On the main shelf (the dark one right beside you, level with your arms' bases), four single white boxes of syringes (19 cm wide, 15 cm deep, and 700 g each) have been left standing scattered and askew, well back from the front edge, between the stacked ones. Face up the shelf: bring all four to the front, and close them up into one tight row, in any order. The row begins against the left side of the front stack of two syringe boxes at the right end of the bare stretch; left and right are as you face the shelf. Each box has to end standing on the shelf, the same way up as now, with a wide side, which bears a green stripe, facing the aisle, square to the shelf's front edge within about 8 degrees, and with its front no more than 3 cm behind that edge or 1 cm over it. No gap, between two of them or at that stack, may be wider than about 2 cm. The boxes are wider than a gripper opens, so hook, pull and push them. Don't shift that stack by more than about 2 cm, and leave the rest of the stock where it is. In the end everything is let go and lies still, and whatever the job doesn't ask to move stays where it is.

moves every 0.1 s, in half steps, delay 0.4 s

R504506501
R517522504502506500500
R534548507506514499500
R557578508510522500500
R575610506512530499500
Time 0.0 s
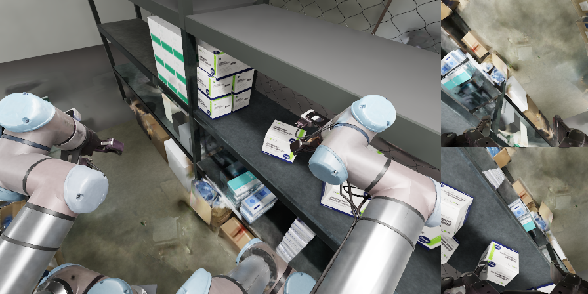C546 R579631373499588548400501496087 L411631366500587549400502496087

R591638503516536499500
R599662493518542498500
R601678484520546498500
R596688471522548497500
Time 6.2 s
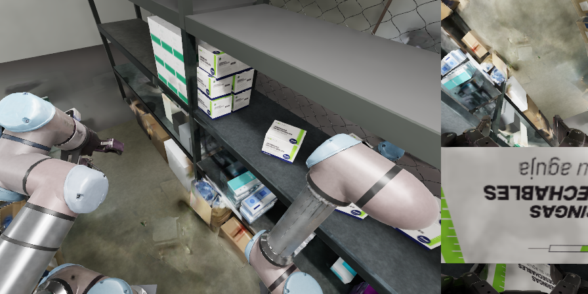C546 R674702412519588543409499542087 L411631366500587549400502496087

hold
R494498491
R489498480
R483496469
R483496467500500498500
R482496463
R481498461
R480498457
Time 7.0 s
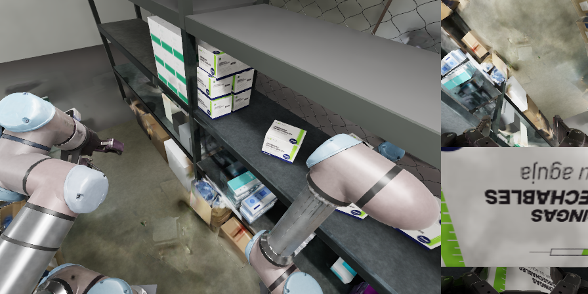C546 R673702410519589543409499542087 L411631366500587549400502496087

R480498455
R484498454500504498500
R486498452500506500500
R489500451500508500500
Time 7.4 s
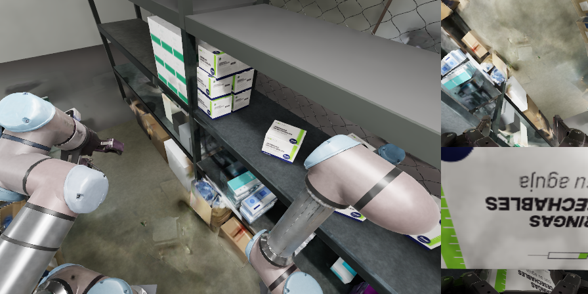C546 R671702405519588542409500542087 L411631366500587549400502496087

R492500453500510500500
R496500452500514500500
R500500451500518500500
R504500450500520500500
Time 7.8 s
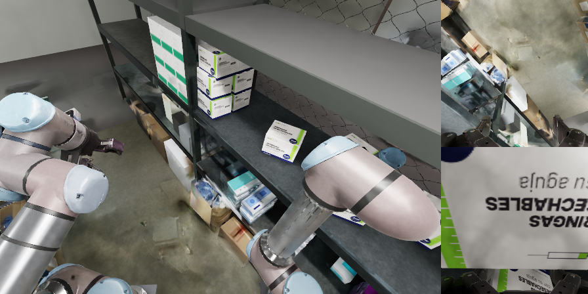C546 R669702400520588542410500543087 L411631366500587549400502496087

R507498449500522500500
R507498449500524500500
R507498449500524498500
R505498450500526498500
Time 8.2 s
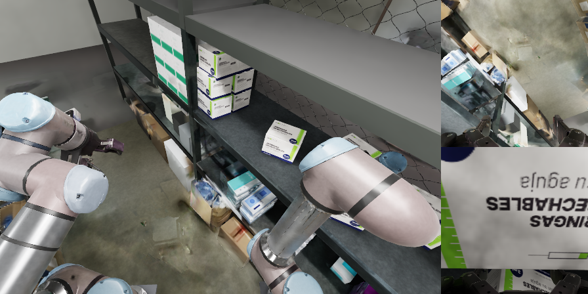C546 R669702394523588541413500549087 L411631366500587549400502496087

R505500450500524498500
R503500448500526500500
R501500449500524500500
R499500449500526500500
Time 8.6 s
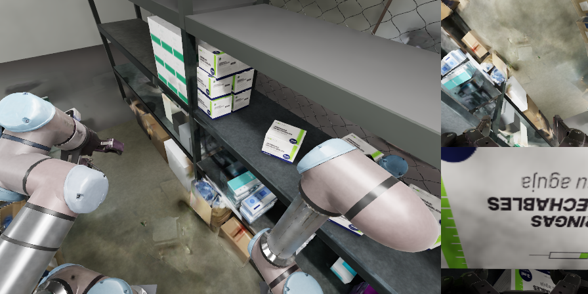C546 R669702389526588539417500556087 L411631366500587549400502496087

R499500449500524500500
R497498449500524500500
R495498448500524500500
R495498448500526500500
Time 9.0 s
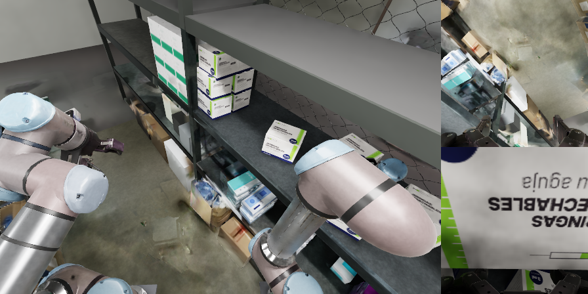C546 R670702383530588536424500565087 L411631366500587549400502496087

R493500448500526500500
R487500452500522500500
R482500455500518500500
R477500458500514500500
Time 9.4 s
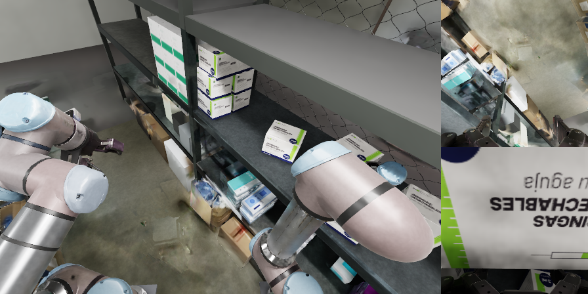C546 R669702377534588532430500572087 L411631366500587549400502496087

R475500460500512500500
R482454471500508500500
R490410482
R494412491
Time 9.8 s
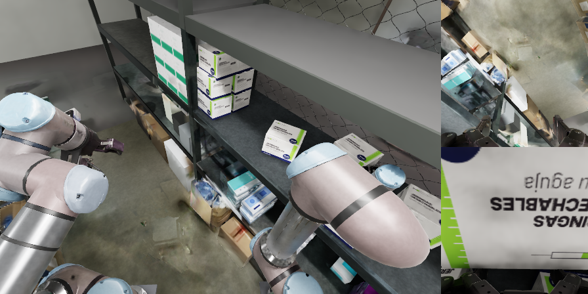C546 R668702371536588529437500578087 L411631366500587549400502496087

R499426496
R502452498
R502474500
R502486500
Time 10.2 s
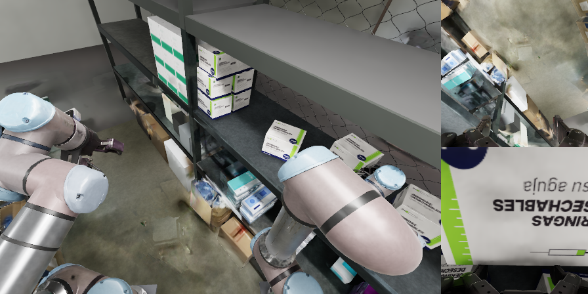C546 R666695368537589528439500580087 L411631366500587549400502496087

R502492500
R502494500
hold
hold
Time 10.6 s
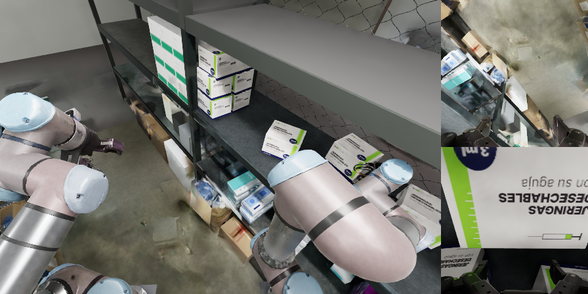C546 R666691368537589528440500580087 L411631366500587549400502496087

hold
hold
hold
R509500502
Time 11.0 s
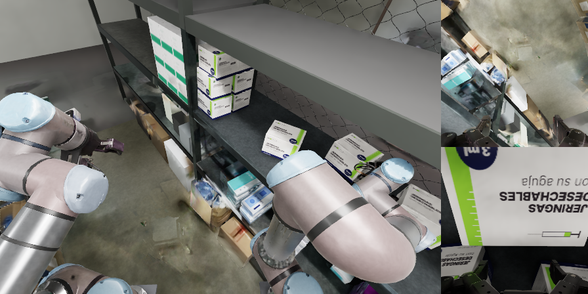C546 R666690368537588528440500580087 L411631366500587549400502496087

R533494509
R572486519500496500500
R617478532500494500500
R662474541498492500500
R704474546498490500500
R737478545498488502500
R759488542500486502500
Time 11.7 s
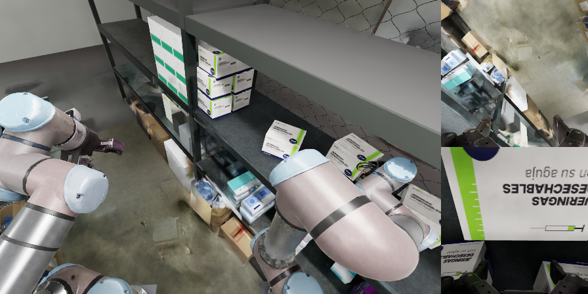C546 R673688370537588528439500579087 L411631366500587549400502496087

R703494530500490502500
R709504522500490502500
R710514514500490500500
R721522508500488500500
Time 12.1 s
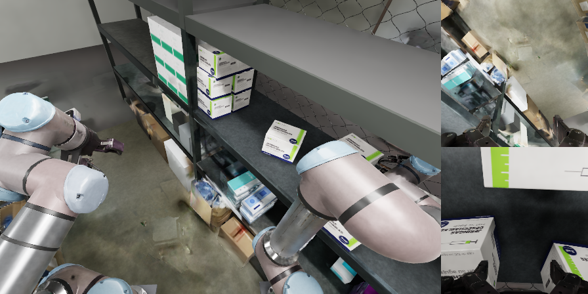C546 R700685375536589530436500576087 L411631366500587549400502496087

R717530502502488500500
R700534498502490500500
R666534493502492500500
R623530494500494500500
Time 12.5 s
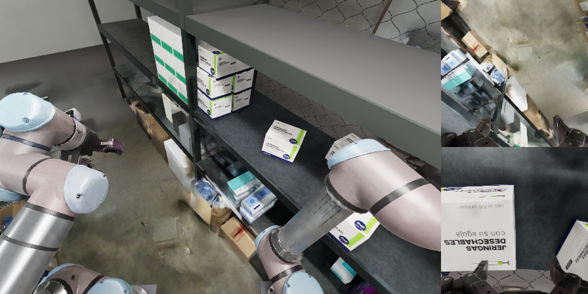C546 R722686378534589531433500574087 L411631366500587549400502496087

R579522495
R546514496
R522510499
R510506500
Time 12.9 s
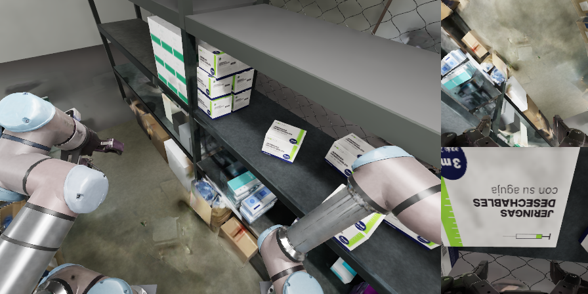C546 R745689377534588533430500571087 L411631366500587549400502496087

R504504499
R502504500
hold
hold
